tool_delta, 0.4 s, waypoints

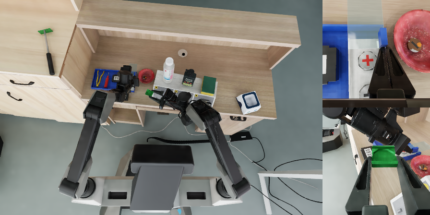R -35 877 381, -92 3 40, 40 -1 92, 30. L -148 979 535, 21 60 77, 98 -15 -14, 0. Camera 1018, 1 94 33, 100 -1 0

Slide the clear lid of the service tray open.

R500500500500500500470 L502497500499500501500
